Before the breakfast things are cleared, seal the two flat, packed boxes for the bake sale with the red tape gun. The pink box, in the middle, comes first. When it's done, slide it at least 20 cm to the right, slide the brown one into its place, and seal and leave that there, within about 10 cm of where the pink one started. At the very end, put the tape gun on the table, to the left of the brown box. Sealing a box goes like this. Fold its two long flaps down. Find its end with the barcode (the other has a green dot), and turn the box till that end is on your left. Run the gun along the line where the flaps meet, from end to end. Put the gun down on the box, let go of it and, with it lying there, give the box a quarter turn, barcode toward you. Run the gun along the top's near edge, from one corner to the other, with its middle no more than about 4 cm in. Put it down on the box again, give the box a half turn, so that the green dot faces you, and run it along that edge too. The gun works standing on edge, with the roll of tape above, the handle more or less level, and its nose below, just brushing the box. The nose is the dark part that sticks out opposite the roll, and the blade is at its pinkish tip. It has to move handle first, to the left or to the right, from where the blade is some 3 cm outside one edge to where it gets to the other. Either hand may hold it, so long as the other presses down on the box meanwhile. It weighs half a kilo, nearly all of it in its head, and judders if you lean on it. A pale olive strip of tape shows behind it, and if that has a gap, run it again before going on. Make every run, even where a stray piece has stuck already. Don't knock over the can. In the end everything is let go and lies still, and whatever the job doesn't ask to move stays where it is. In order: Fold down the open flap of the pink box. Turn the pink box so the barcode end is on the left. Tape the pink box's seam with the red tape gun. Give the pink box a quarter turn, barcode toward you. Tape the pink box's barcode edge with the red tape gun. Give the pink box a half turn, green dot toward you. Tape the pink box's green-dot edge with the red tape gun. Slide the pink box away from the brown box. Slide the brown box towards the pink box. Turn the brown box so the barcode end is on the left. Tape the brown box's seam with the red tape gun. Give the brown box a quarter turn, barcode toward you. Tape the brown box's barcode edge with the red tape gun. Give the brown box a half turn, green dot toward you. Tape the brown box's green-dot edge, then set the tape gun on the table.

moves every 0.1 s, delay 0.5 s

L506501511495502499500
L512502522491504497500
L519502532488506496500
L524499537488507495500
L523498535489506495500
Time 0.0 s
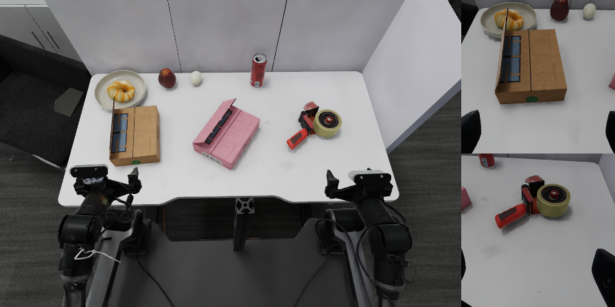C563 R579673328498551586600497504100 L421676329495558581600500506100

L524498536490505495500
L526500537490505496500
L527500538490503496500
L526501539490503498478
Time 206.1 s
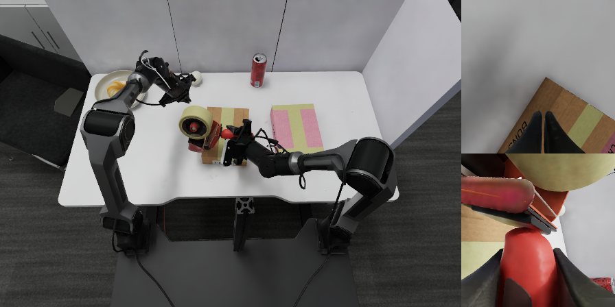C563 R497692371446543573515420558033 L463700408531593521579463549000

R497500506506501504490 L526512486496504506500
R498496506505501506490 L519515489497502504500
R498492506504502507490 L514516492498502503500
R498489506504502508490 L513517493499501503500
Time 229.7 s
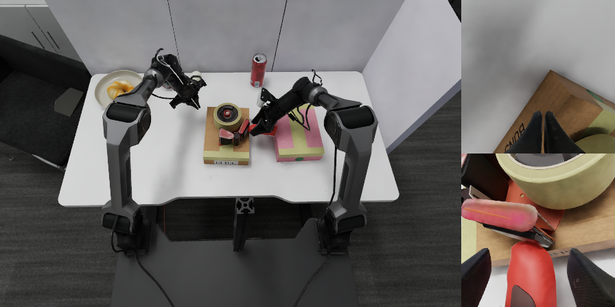C563 R519710386433572482515537592059 L469711410533594500581472551000

R523462509508506499500 L504497497500501500500
R518466506508506499500 L505497497
R508466505511508499500 L507497496
R500466506514510499500 L508496495500502500500
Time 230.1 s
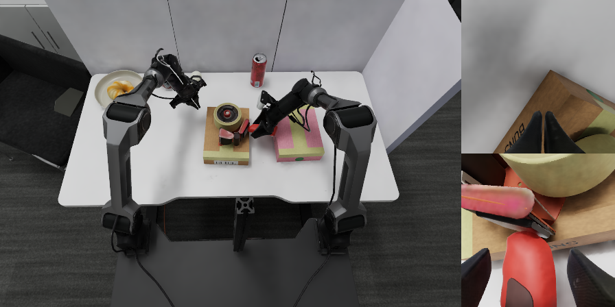C563 R521713385436574481516537591059 L469711410533594500581472551000

R494463509518513499500 L507499496
R491460509519514500500 L505502496
R489460505520514500500 L503504497499501500500
R489460502520514500500 L503506497
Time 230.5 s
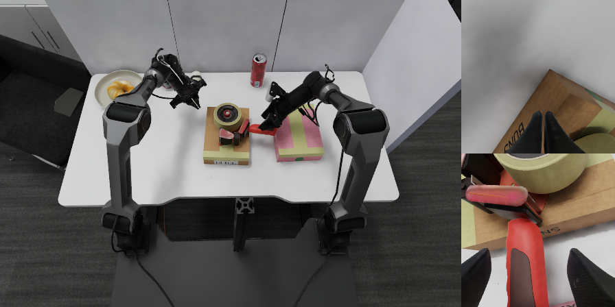C563 R527703388436577491522530593059 L469711410533594500581472551000

R493478491515509494490 L502508497498502500500
R498496482510503488490 L502509497
R502514476506499482484 L502509496
R504524474504497480488 L502507498
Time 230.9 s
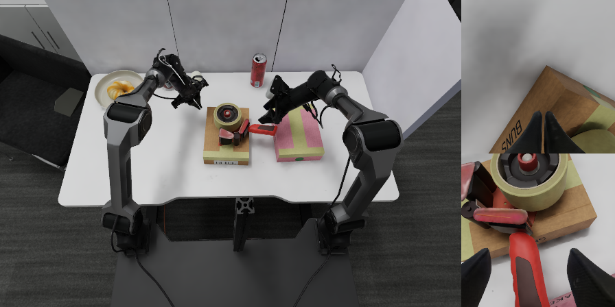C563 R526692390438578512534512593059 L471710410533594500582471550000

R501525473507496480478 L502505498
R497523471510495481483 L502505497
R496512482509497488492 L502505498
R496513487509496489485 L502505498
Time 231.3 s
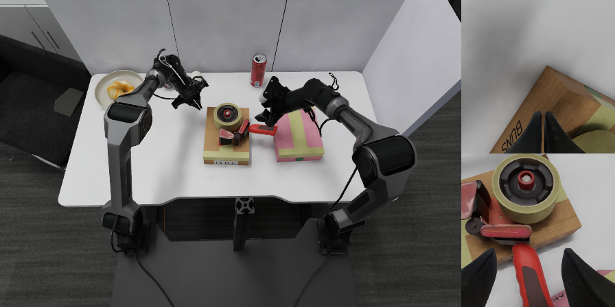C563 R523687385446580528541495591047 L471711409533594499582471550000

R496515489509495488486 L502505498
R496511492508496491495 L502503498
R497513495507495490493 L501502498
R497515498506495490493 L501501498
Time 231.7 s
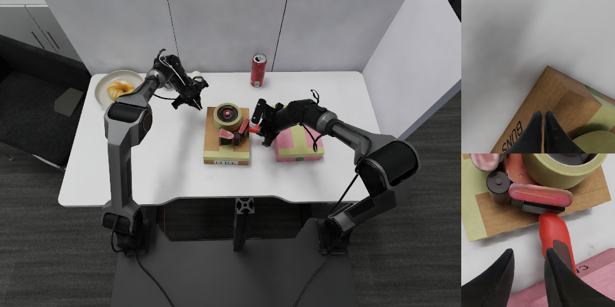C563 R523697374465589529531482593023 L471711409533594499582472550000

R497517498506495490500
R497512499504497493500
R497510501503498496500
R496509501502498498500
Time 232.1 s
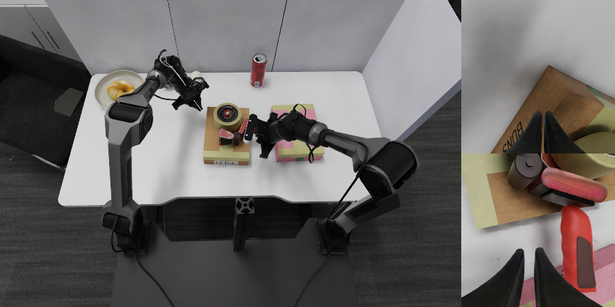C563 R523702370475591534523471593004 L471712409533594498582472549000

R496510501502498499500
R497509501502498499500
R496509500
R496508500502499499500
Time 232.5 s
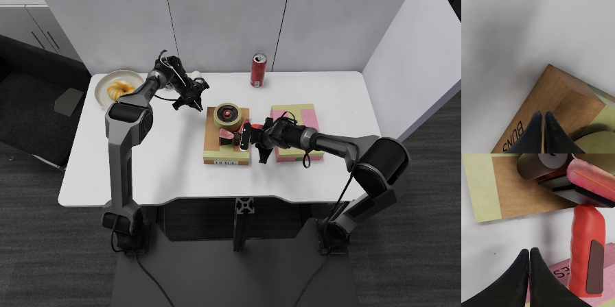C563 R523707369484591537514465592000 L471712409533594498582472549000

R496508500
R496504501
R497502501
R497500501
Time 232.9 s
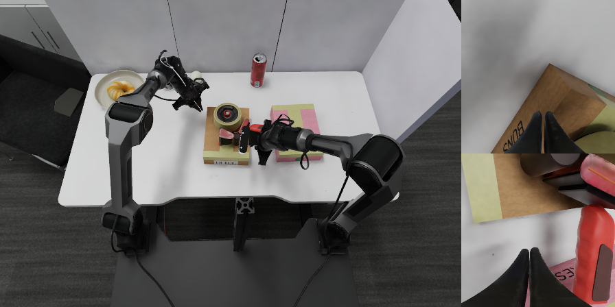C563 R523710369486591539512463592000 L471712409533594497582472549000

R497500500
R497500500
R497500500
R497500500
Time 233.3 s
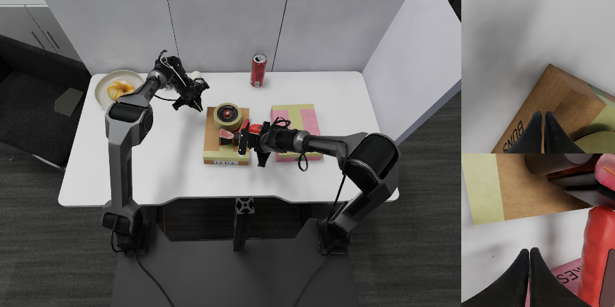C563 R523712369488591539511462592000 L471713409533594497582472549000

hold
hold
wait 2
R502510502503500499500 L499509501500501501500
R504519505506501498500 L499519501500503501500
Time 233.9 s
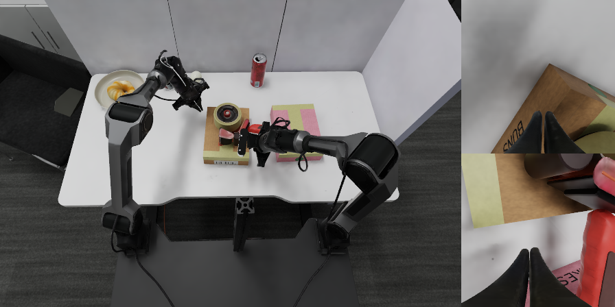C563 R522712369487591540511461592000 L471713409533594497582472549000

R502526503506500498500 L500527501500504501500
R497528501506499500500 L501533501500505502500
R488519500503499501500 L509524501500504501500
R481511499 L516515501
R481503498501502501500 L514506505503503500500
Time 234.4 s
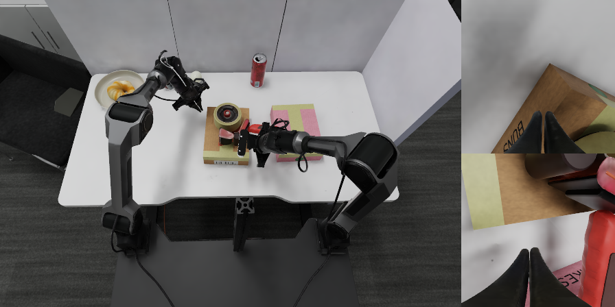C563 R523714369487590542511460591000 L471713409533594497583472549000

R482498497502505501500 L510501511505503499500
R481496496503509500500 L508499518506503498500
R475496493503511501500 L509500521507504497500
R469496492502515502500 L514500522507505494500
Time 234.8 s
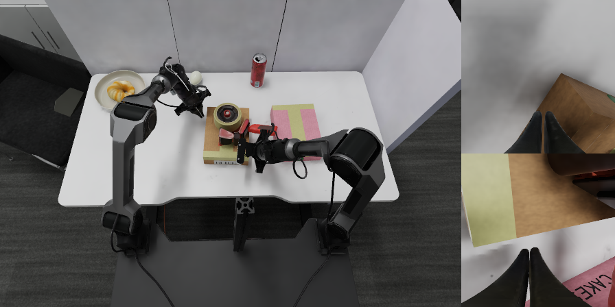C563 R521722369488588546509455589000 L472722408532595494585474546000

R466495491501518503500 L518501521506506491500
R464495491500521504500 L524501519505506488500
R465494492500523504500 L529501516505506486500
R466494493501524504500 L533501511504507484500
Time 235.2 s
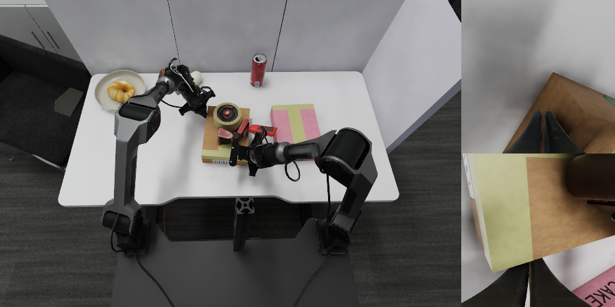C563 R517724367492587548514453587000 L476723410532595496587473542000

R468494494502524504500 L537501507503508483500
R470494496502522504500 L540501502503510483500
R472495497502519504500 L542501497503511483500
R475495497503516503500 L542501490504514484500
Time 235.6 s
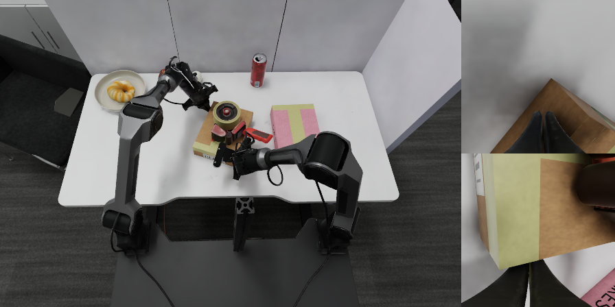C563 R507724364502587550531452582000 L480724417540592500586462535000

R477494498503514503500 L543502486505516485500
R478494499504510503500 L544502481507519487500
R481494500504507502500 L542503478507519490500
R487494501503505502500 L534503479505516493500
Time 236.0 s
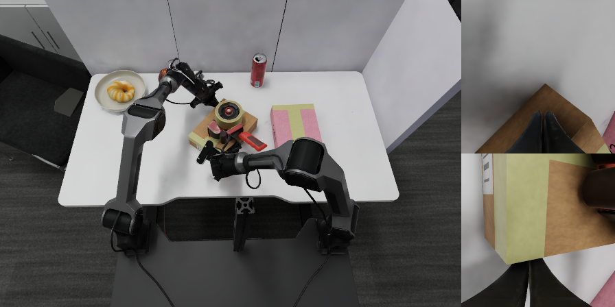C563 R498724362513585550551451570000 L489724422556583503579446528000

R491494502503503501500 L529504478505515495500
R493494503503502501500 L525505479504514496500
R494495503503501500500 L523506479504514497500
R495495504503501500500 L521507479502513497500
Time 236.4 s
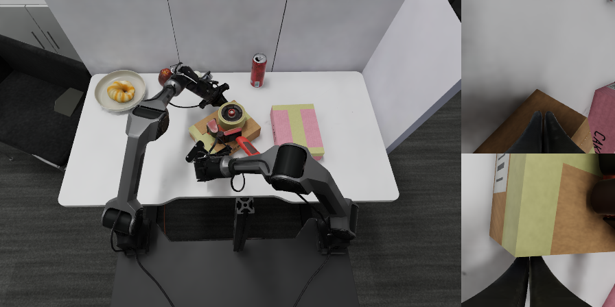C563 R490724360518584551561450561000 L498724421568573501573432513000

R497494504 L517508481501510498500
R498494505 L516508481500510499500
R498493505503500499500 L516508480500510499500
R497493505503499499500 L516508479501511499500
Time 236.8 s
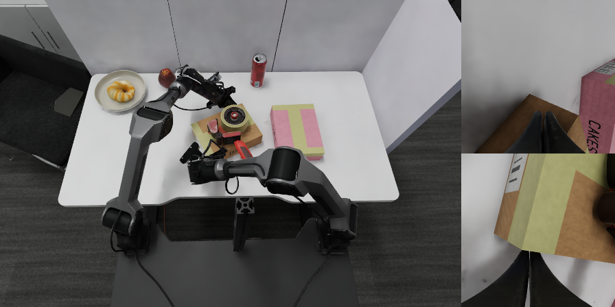C563 R487724359518583552563450559000 L505723419572569499569428498000

R497493505503499499500 L517508479501512499500
R498493505503499500500 L515509479500510500500
R498493505 L513509481499508500500
R499494505 L511509482498507500500
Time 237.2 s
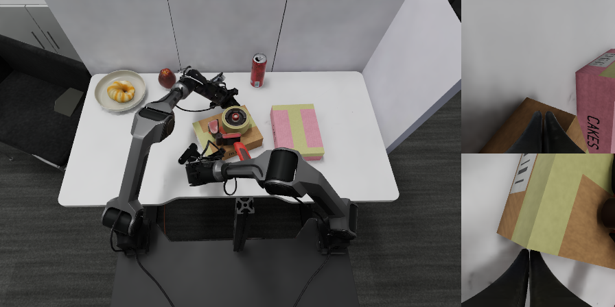C563 R485724359517583553563449559000 L508722418574568498567427491000

R500494505 L509509483497506500500
R500494505 L508510483497506501500
R500494505 L508510483496506501500
R500495505 L507509484496505501500
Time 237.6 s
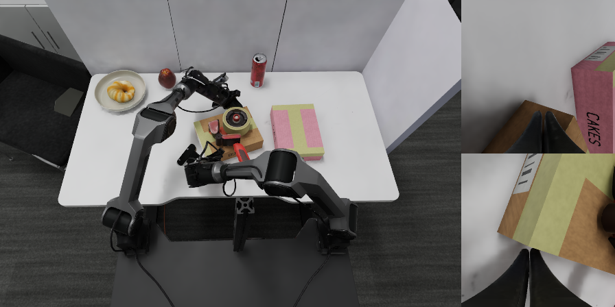C563 R485724358517582554561448559000 L510722417574567497566426484000

R500495504 L505508486497505501500
R501496504 L503508489497504501500
R502497504 L500507492498503501500
R503498503 L499506495
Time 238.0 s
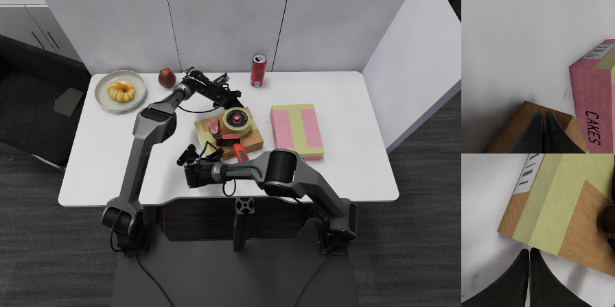C563 R484724359517582555561448559000 L511722416574567497565426482000

R503498503 L498506496
R503498503 L498505496
R503498503 L498505496
R503498503 L498505496
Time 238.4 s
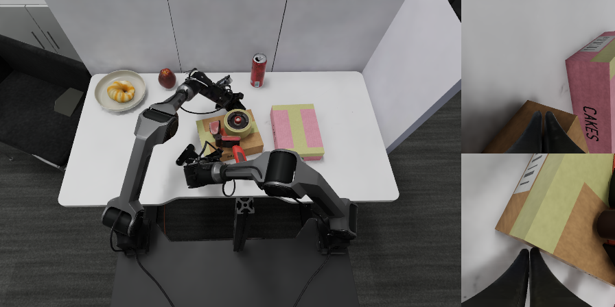C563 R484724359516582555561448559000 L513722414575566494564426482000

R503499502 L498505496
R502499502 L498505496
R502499502 L498505497
R502499502 L498505496
R501499502 L498505497
L498504497
L498504498
L498504498
L498503498
L498503498
